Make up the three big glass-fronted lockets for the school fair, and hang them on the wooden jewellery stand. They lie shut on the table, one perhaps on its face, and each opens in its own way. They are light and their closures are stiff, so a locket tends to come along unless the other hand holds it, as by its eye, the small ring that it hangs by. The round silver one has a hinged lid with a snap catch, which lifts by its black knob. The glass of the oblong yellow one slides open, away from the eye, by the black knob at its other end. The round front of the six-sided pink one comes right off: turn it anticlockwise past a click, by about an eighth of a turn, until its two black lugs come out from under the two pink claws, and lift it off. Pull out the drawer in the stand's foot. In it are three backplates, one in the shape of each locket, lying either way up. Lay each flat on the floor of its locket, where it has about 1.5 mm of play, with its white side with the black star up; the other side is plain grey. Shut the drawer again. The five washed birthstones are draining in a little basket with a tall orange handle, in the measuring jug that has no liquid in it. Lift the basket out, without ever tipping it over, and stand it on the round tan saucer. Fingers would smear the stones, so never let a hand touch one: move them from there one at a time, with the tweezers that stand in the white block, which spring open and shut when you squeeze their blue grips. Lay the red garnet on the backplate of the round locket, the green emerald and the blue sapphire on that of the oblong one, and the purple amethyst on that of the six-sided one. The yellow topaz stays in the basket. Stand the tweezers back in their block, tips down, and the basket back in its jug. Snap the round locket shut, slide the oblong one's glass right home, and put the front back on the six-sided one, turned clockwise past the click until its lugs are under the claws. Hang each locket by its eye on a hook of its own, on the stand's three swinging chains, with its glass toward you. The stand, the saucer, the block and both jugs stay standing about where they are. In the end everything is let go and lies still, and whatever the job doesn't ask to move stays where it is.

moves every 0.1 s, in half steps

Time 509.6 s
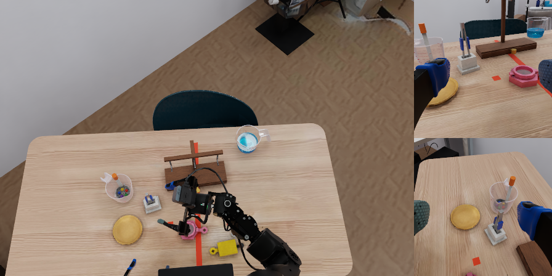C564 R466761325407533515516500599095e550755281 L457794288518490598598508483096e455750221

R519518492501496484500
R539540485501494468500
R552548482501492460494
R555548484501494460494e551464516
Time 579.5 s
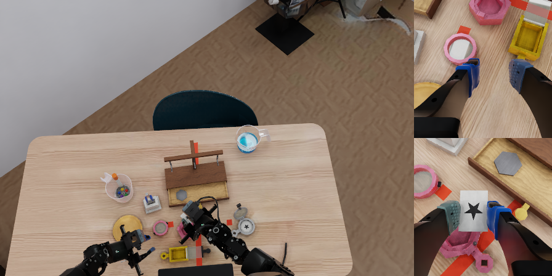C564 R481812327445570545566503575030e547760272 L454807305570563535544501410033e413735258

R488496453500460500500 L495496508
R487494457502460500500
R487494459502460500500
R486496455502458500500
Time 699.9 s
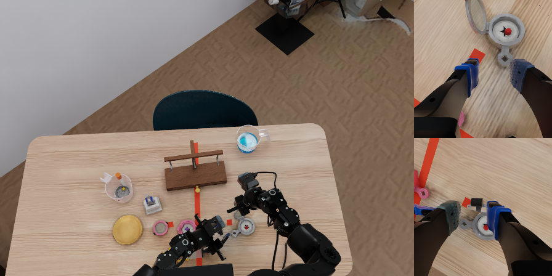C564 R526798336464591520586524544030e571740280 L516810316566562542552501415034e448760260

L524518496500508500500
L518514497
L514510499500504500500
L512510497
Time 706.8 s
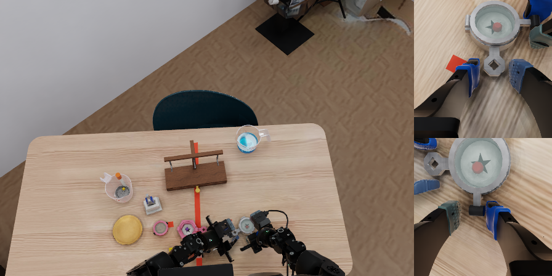C564 R537824313463591520586525545028e574742268 L524822316569562537547500412033e457759272

hold
hold
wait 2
R506474498 L490476495
R510448495 L481452490
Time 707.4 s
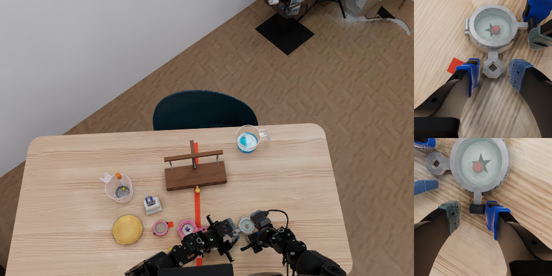C564 R537821313463591520586525545028e575741268 L524818316569562537546501411033e454759271

R506454502498490494506 L452458494
R502476506497480486506 L420484495
R491488515501478488500 L418498499
R484486521501478490507 L422496502
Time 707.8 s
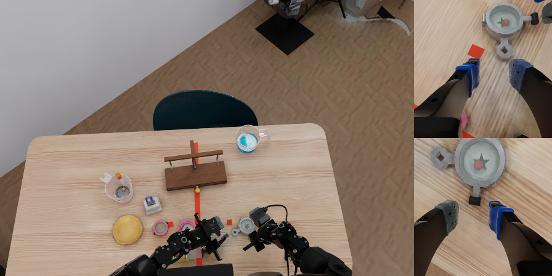C564 R539817313470594515583518553034e577737269 L514813316569561538547502412033e444757268

R482488519497474490507 L424490502
R482488519499476492500 L427492504
R484488521501478490507 L423492504
R488490519499476488507 L422488502
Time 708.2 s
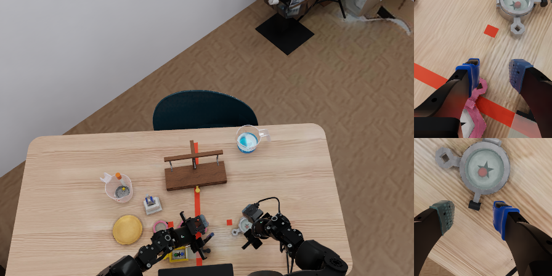C564 R538816315477597507573512567044e575739273 L501810317570562537546501411033e434754266

R486490519499478490500 L425490504
R486490521499478490507 L425492504
R489490517499478490507 L433488505
R487490517499480492500 L435488507
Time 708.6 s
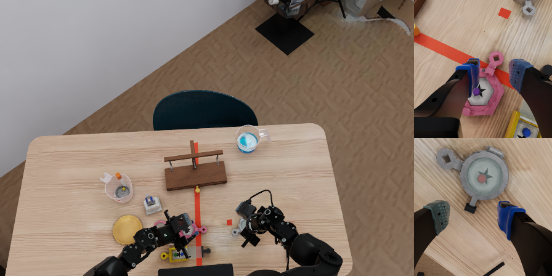C564 R537815317484599502564508576052e573740277 L490808317569562537546501411033e427750265

R489492513500486494500 L451492506
R489492517499480490506 L474494504
R489490517497470484506 L490496503
R482488525497466482510 L496496502
